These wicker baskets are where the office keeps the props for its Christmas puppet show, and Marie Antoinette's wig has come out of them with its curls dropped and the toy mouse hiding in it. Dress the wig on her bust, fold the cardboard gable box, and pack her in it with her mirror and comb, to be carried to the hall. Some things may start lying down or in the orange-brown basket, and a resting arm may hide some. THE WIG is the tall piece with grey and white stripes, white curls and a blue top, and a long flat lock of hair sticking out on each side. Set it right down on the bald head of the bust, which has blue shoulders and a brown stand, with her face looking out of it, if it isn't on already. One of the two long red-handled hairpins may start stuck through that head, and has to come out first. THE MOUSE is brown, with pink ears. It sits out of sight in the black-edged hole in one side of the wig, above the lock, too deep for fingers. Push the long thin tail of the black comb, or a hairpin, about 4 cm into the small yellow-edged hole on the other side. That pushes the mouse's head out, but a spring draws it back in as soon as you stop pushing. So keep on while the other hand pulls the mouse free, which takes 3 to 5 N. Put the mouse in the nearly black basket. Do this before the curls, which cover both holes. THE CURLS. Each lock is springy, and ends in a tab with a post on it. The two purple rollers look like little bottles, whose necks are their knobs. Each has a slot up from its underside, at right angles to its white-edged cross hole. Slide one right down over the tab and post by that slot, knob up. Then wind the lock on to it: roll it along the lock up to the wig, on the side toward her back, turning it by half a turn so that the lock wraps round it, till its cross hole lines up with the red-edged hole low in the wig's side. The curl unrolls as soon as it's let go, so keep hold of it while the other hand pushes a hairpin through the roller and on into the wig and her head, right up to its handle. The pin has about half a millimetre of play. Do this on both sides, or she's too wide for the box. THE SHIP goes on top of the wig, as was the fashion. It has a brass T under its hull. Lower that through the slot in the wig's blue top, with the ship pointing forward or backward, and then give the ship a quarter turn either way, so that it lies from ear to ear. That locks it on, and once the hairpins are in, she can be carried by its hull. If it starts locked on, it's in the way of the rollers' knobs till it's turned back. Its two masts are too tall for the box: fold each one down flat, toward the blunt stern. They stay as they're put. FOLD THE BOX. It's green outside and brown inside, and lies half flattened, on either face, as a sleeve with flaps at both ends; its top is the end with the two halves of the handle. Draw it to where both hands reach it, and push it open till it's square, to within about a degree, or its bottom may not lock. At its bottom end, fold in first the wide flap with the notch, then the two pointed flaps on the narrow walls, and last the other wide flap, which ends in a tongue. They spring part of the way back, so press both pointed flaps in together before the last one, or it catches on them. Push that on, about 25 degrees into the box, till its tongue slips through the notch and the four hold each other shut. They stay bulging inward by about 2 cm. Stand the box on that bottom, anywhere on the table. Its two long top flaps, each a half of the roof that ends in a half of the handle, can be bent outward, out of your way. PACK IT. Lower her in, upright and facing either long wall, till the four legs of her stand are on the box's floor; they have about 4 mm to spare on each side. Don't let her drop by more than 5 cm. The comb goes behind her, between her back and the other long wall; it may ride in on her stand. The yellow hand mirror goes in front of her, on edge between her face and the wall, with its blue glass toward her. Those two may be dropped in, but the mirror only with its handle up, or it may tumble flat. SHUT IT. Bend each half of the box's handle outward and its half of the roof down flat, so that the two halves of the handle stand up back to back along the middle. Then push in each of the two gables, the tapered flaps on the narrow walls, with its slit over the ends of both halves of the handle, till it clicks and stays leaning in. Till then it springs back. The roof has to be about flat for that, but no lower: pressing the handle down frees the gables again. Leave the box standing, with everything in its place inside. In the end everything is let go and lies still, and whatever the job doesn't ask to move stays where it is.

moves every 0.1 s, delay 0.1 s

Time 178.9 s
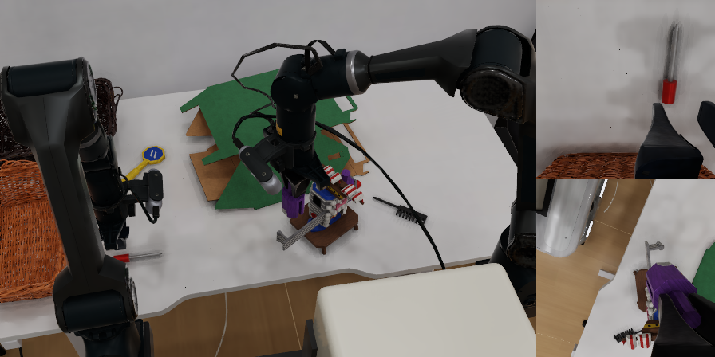C551 R515697401503600499441502581017 L434738404499600502513502401036

R485521500501495502490 L495509493498503499500
R486520500501495502490 L496508493
R488517500500495502490 L497508493
R489515499500496502490 L498507493
R491513499500496502490 L499507493498500499500
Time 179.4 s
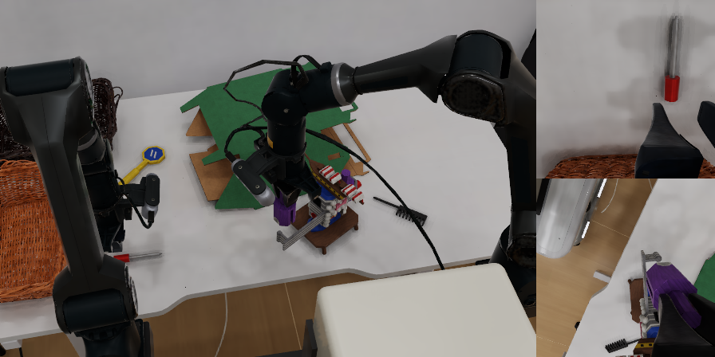C551 R512704402502600500437502578017 L433739404499600502509502400036

R491512499500497502490 L499507493
R491512499500497501490 L499507492
R492513499 L498507492497500499500
R493510499 L499506492497500499500
R492506499 L499506493
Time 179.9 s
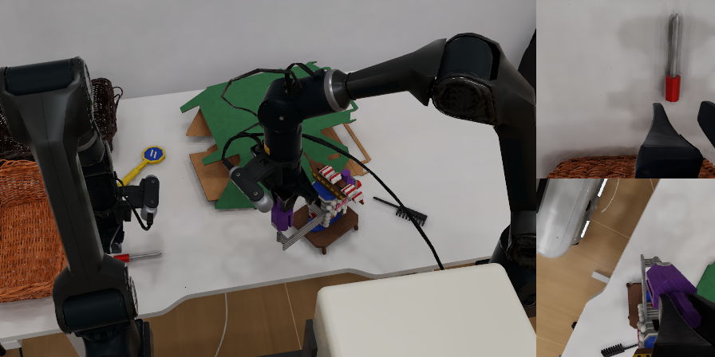C551 R511708402503600499436502577017 L432740404499600502507502400036

R493504499501498502490 L499505494
R493503499501498502490 L499505494
R493503499 L499505494
R494503498 L499505494
R494503498 L499505494
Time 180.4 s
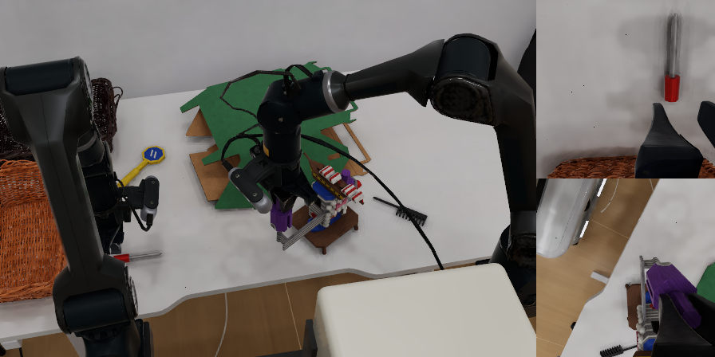C551 R510708402503600500436502576017 L432740404499600502507502400036

R494503498 L500505494
R494503498 L500505494
R494503498 L500503495
R495503498 L500503496
R497502499 L500503496
L500503496
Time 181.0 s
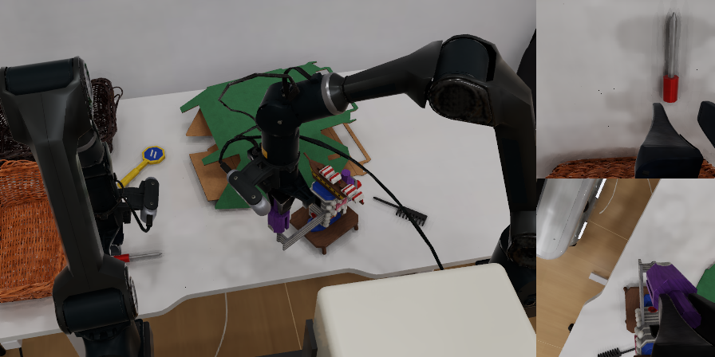C551 R509709402501600500435501576017 L432741403499600501507501400036

L500503496
L500503496
L500503496
L500503496
L500502497
L500501498
hold
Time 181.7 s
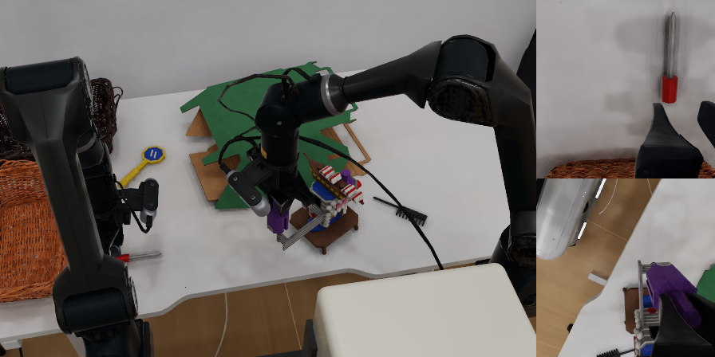C551 R509709402501600500434501575017 L432741403500600500508500400036

hold
R500503501 L502509499500497500500
R501505502500499501490 L503517499500494500500
R501506502 L504520499500493500500
R502505502 L503513500500494500500
R505507501 L502511501500496500500
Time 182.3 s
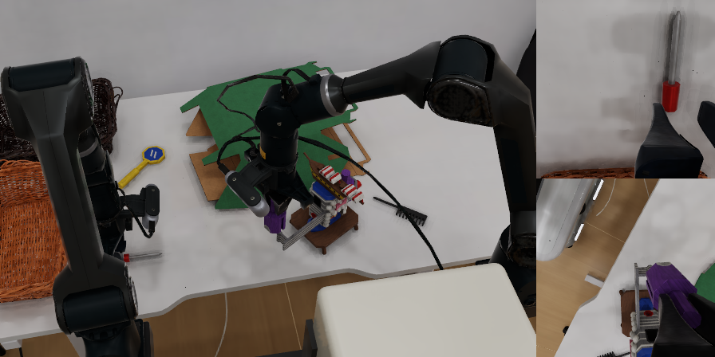C551 R508710402499600501433499574017 L432746402500600500512500401036

R506509501499500499490 L503510501
R507510501 L503510502
R506508501 L502507504
R506506501 L502507505
R506505501 L501507505
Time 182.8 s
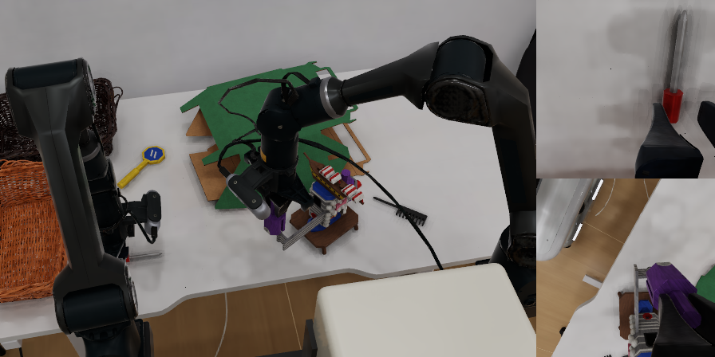C551 R508711402498600501432498573017 L433750401500600499515499401036

R506504500 L501508505
R506504500 L501507506
R506504500 L501504507
R506504500 L501501508
R506504500 L501500508
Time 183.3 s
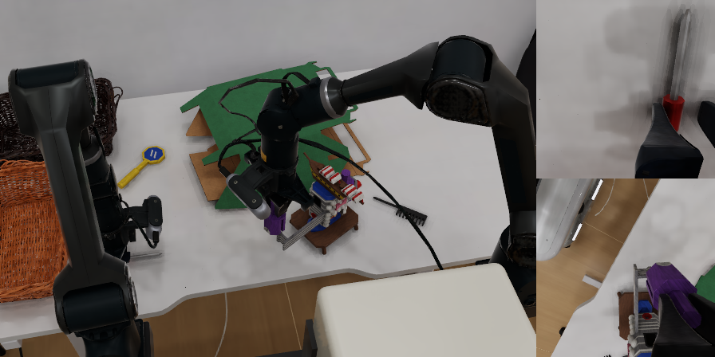C551 R508712403498600501432498573017 L433753400500600498516498401036

R505503500 L501500508
R502501500 L501500508502500500464
R501500499 L501499508502500500464
L501499508502501501479
L500499507502501501485
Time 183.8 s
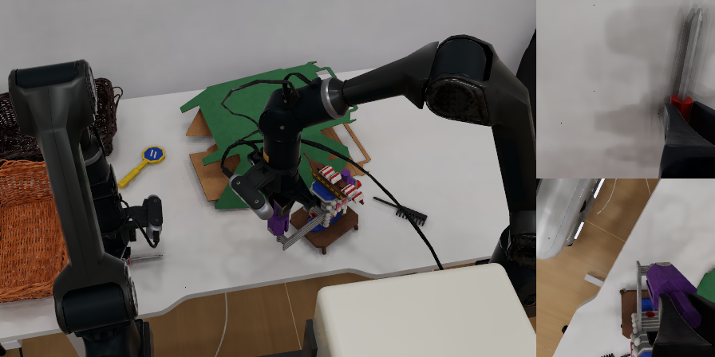C551 R509712403500600501433499574017 L433753400500600498517498401015

L500499507502501501485
L500499507502501500485
L501499506
L501499506
L500499506
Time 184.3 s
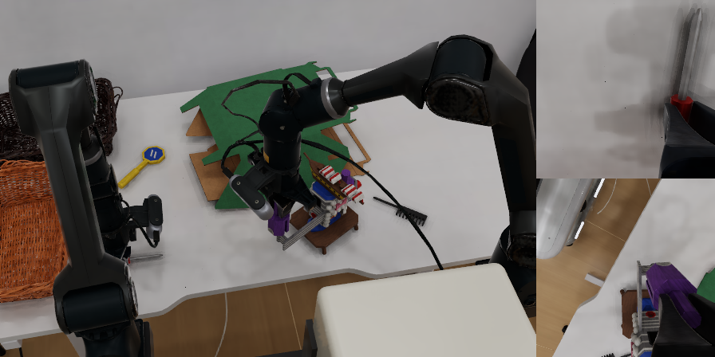C551 R509712403500600501433499574017 L433753401500600499516499401015

L500499506
L500499506
L500499506
L500499506
L500499505
L500499505
L500499505
L500499504
L500499504
L500499504
L500499503
L500499503
L500499503
L500499503
L500499503
L500500503
L500500503
L500500502
L501500501
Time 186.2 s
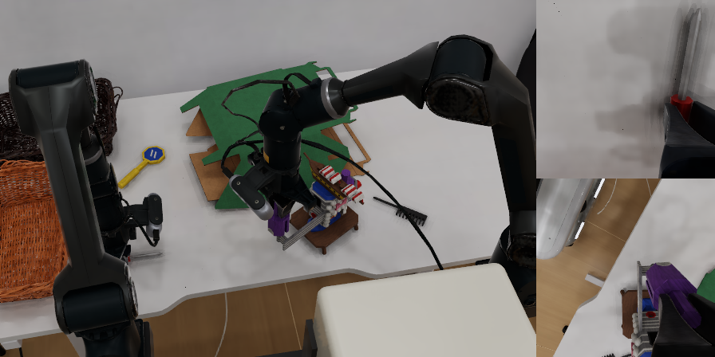C551 R509712403500600500433499574017 L433753402500600500516500401015

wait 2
R500503500 L502485501500499500490
R501506500 L502470502500498500490
R501508500 L503465501
R500510501500500501490 L507475503498491500490
R499512501 L512487505497484500490
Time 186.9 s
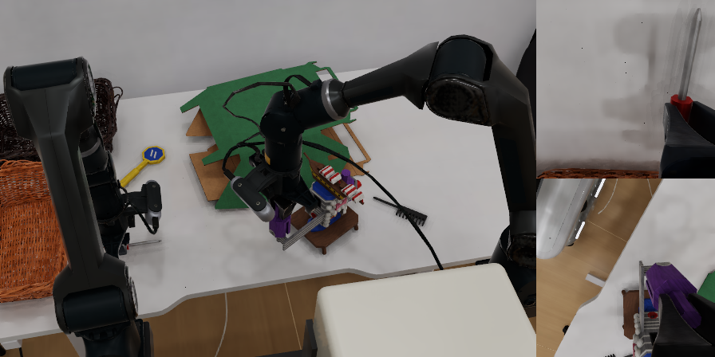C551 R510713402500600500433500574017 L433745404500600502519502402015

R499515501 L515493511498478500490
R499516500 L515495515499476500490
R500512500 L514496516499475500490
R500508500 L514498515499475500490
R499505501 L515500513498475499490
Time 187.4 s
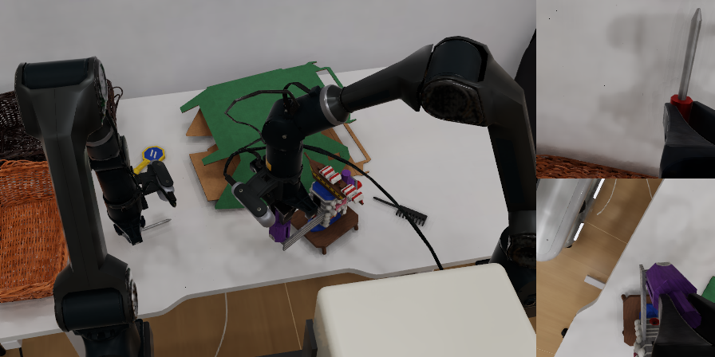C551 R510717402499600500433499574017 L439742410500600502546501411015

R499504501 L515501513498475499490
R499504501 L515500513498475499490
R499504501 L515500513498474500490
R499504501 L514502513498474500490
R499503500 L514504512498475500490
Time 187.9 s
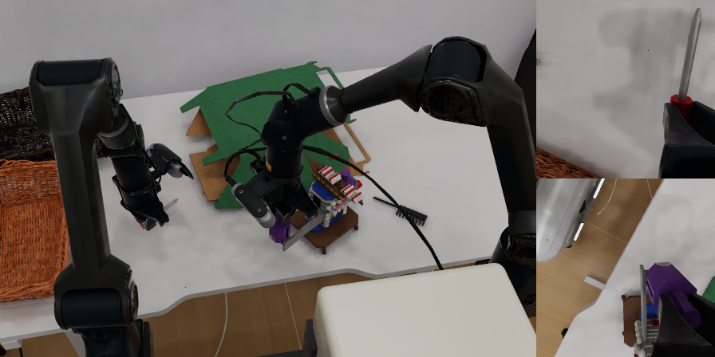C551 R510718402499600500433499574017 L445742417500600501573501432016

L509511508499482500490
L505515504499489500490
L502516501499494500490
L501514502500496500490
L501510504
